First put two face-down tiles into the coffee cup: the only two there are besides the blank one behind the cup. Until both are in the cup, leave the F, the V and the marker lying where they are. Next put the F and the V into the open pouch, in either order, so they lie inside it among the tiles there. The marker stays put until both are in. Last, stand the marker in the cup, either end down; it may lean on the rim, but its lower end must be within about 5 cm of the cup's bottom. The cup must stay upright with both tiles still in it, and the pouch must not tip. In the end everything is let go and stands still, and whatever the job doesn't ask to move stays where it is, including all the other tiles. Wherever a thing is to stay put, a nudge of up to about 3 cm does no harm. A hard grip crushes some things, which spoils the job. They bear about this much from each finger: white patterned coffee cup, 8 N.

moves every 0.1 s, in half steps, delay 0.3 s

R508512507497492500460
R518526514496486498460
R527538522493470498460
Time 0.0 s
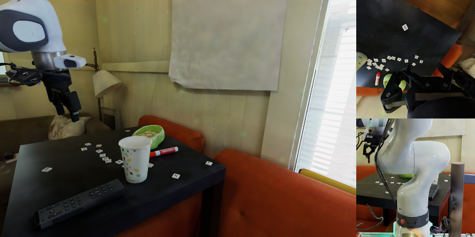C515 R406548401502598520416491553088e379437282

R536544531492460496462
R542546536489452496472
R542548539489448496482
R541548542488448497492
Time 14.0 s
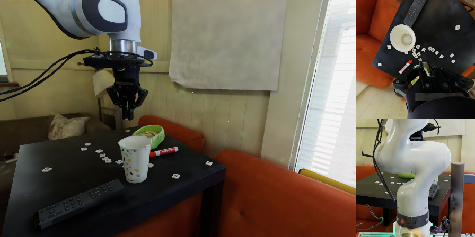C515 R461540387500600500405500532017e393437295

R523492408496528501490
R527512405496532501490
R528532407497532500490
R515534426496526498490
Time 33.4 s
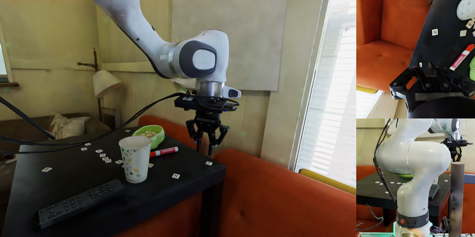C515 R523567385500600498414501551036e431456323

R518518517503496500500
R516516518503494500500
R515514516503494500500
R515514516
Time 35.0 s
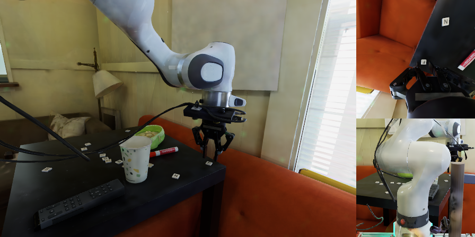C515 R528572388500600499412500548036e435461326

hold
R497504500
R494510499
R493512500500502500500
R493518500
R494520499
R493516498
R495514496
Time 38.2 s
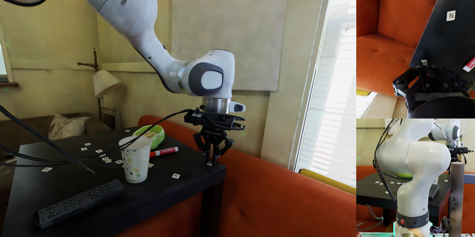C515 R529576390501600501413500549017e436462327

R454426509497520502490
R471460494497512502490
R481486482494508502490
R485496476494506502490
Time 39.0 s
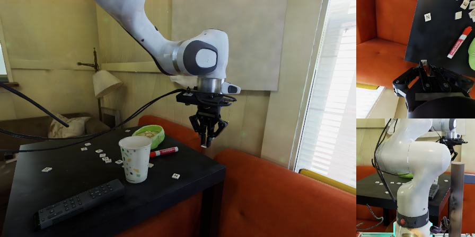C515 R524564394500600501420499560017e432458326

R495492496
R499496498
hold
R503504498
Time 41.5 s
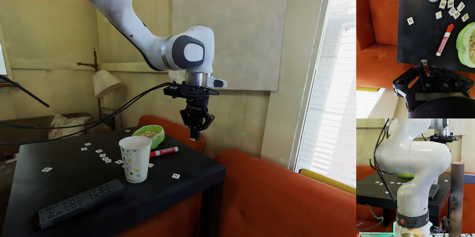C515 R512559403501600501430500571017e426455327

R405468533497536502490
R405472533497536502490
R405474533497536502490
R404478535498536504490
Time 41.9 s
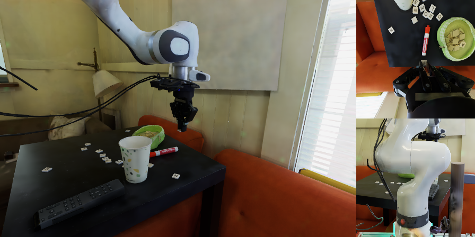C515 R500554412501600501444500583017e421453328

R410480533498534504490
R410486533498536504490
R410490533497536502490
R424494525497530502490
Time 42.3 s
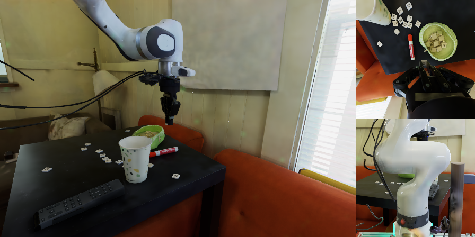C515 R488552420501600501460500592017e416452329

R427510522497528502490
R430524520497530502490
R447540512498530501490
R462554509498528501490
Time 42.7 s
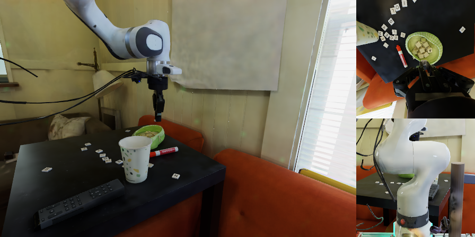C515 R477552427501600501476500597017e413451330

R481558504500520500490
R492558503501512502490
R498546501
R497534502
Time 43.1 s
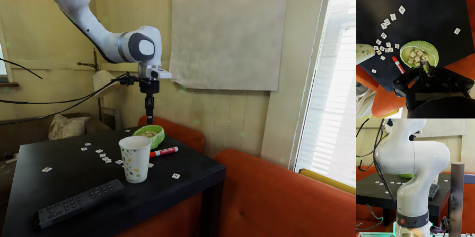C515 R470559429500600499491501600017e412452332

R497518502503502500514
R497508502503502500510
R497502502503502500510
R497500502
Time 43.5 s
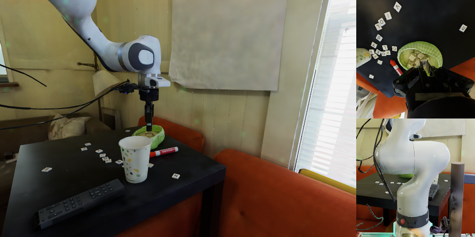C515 R470564429500600498492502600022e412454334

R497476502
R497454502503506500500
R468432484503520500500
R438416464501534502500
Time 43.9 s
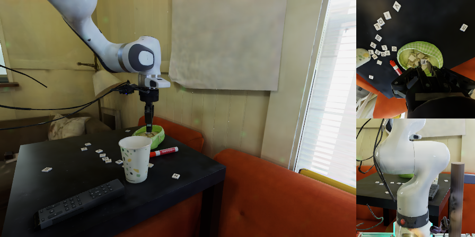C515 R470564429500600498492502600027e412453333

R411436444500538503512
R397462429497536502512
R396490421497534502509
R424502432497526502500
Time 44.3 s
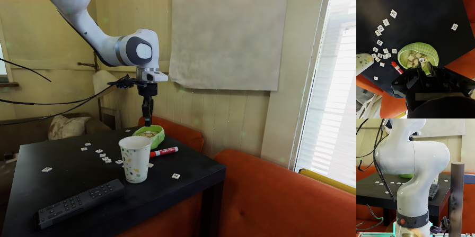C515 R466555429501600501506499600031e409450329

R431514437500526500500
R434522442502528499500
R426530441502530499500
R439520451502522499500
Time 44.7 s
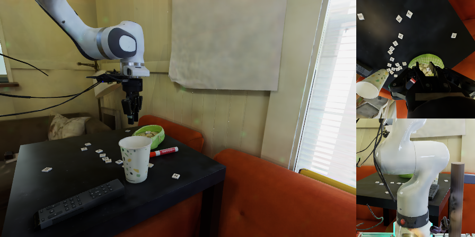C515 R452555420499600499523501597039e403444321

R437524452502524499500
R437528452502528499500
R434536452502530499500
R445528459503522498500
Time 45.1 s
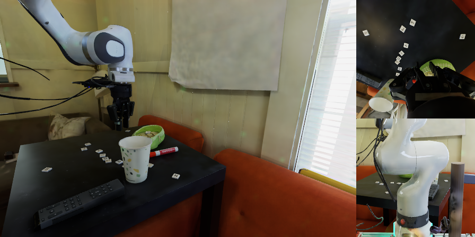C515 R445560415499600499534502594039e401442317

R451526464504518499500
R459522468504516499500
R464520472503516500500
R468516474503514500500
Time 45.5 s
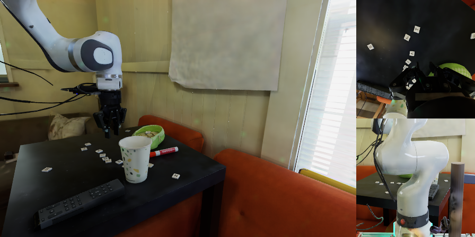C515 R436566410500600499546502589039e399441314

R472512479503510500500
R475508484503508500500
R478506487503508500500
R479504488503508500500
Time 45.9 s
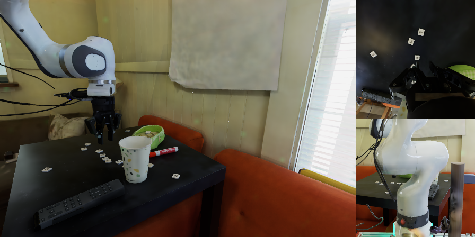C515 R432570406499600499552501585039e398440313

R479504488503506500500
R479504488503506500500
R483500490
R487496492
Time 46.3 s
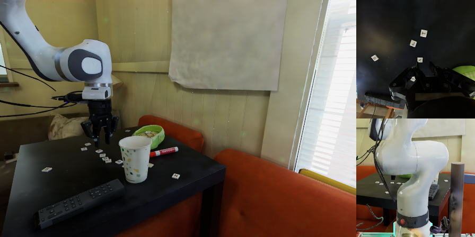C515 R430572405499600499555502584039e398440313

R491492494
R492490496
R492492496
R493494498
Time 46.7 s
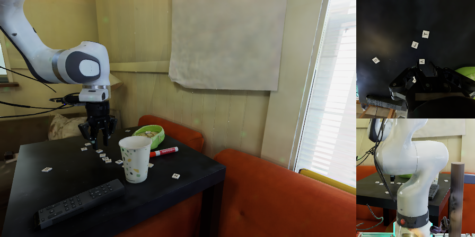C515 R429573404499600499556501583039e397440312

R496498498
hold
hold
hold
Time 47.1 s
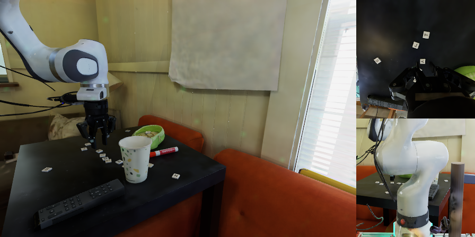C515 R428572404500600500556500583039e397440311

hold
hold
hold
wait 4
R499506506
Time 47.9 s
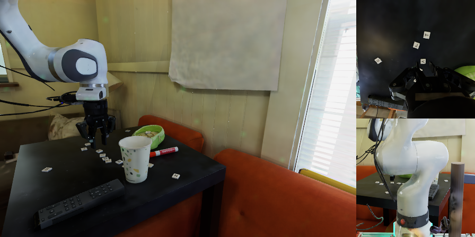C515 R428572404499600500557500583039e397440311

R498510507499498498500
R498514507
R499518506
R502520506
R502522506
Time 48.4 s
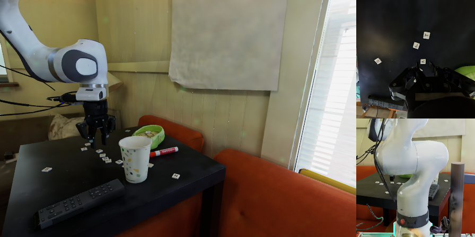C515 R428572404499600500556500583039e397440311

R502518506
R501516504
R501516504
R502514506
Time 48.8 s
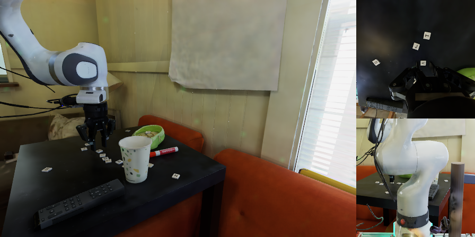C515 R428575404499600500556500583039e397440313

R502516506
R502514506
R502514506
R502514506
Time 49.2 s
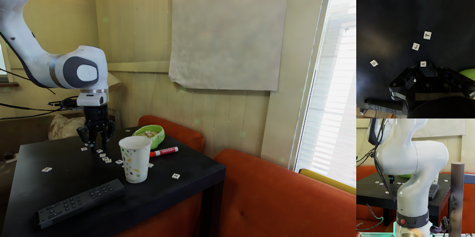C515 R428577404500600500556500583039e398441314

R502516506
R502520509
R500500500
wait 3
R500502500500500500493
R500504500500500500493
R500502500500500500487
R499502498500500500493
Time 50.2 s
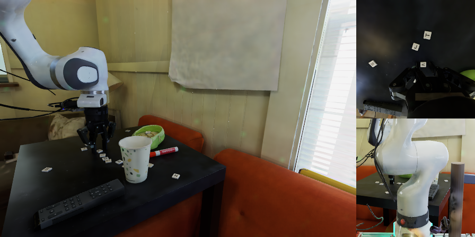C515 R428577404500600500556500583035e398441315

R499502498500500500471
R499502498500500500476
R500476497500498500480
R500452497500494500483
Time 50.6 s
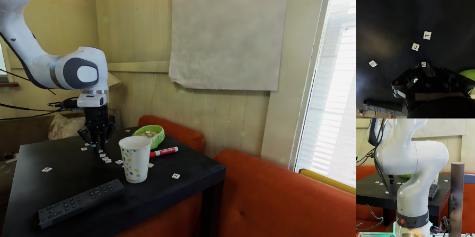C515 R428577405500600500556500583020e398441314

R516412505500480500483
R534380509498466501483
R532398503497468500490
R528430497496478501490
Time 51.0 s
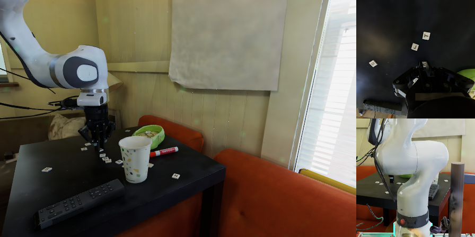C515 R428574406500600501555499584017e397440312

R518468487496488501490
R511490484493492500490
R508496484493494500490
R508496484493494500490
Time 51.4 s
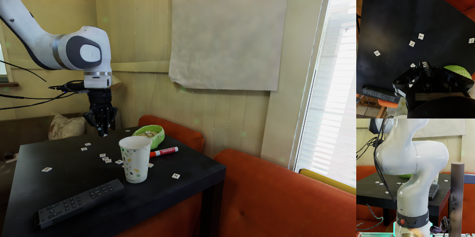C515 R431562408500600503546498589017e396439308

R510494490496494501490
R511494494
R508494497
R504496499
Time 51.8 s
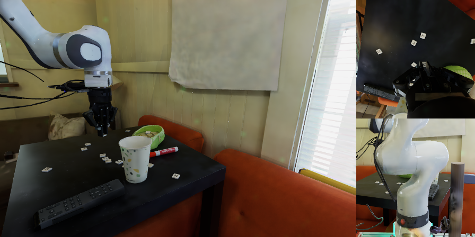C515 R431562406499600500544500590017e396439307

hold
hold
hold
hold
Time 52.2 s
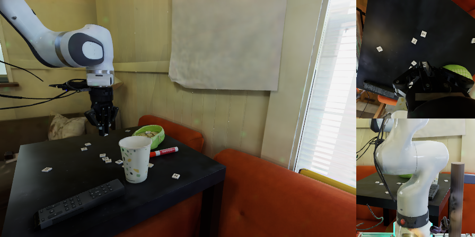C515 R433561406499600500543500590017e396439307

R516492508499498498490
R534486515499494498490
R558478527500484500490
R576476538500476500490
R581480542500474500490
R585486547498470501490
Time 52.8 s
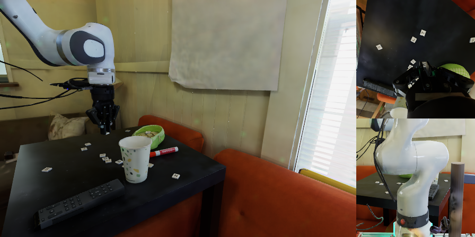C515 R437558408500600500538500592017e397439308

R584490549498468501490
R573494548498470501490
R575498551498470501490
R578502554498470501490
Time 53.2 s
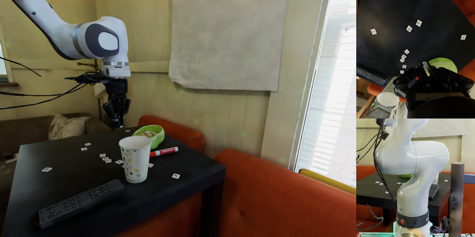C515 R448553411501600500525499597017e400440312

R559506546500476503490
R559520546500476503490
R558532544498476504490
R544548539498476504490
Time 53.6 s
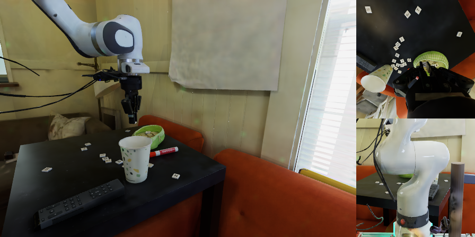C515 R461551417502600500509500600017e404443319

R534560535501476504490
R516564528501484504490
R505560526504490505490
R500548527505496504490
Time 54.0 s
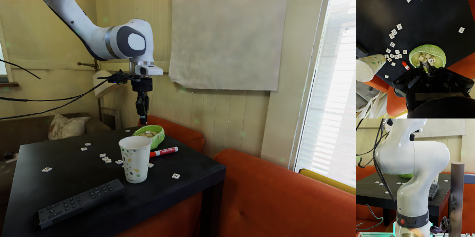C515 R468555419502600498498502600017e407446324

R498538527507498502490
R498526527507500502514
R496518525510500503510
R496512525510500503510
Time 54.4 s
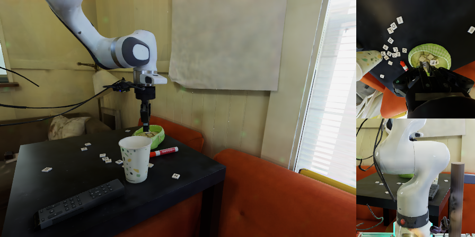C515 R469561419502600496493504600017e409449327

R495510524510500503500
R495488524506498505500
R494466522506496508500
R510442510503486520500
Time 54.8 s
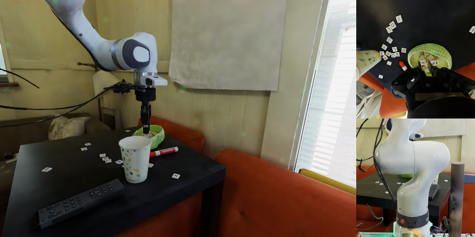C515 R469562420502600496493504600027e410449328

R522422496497478532500
R546436481496474538509
R563460478496472538509
R557492490497478532506
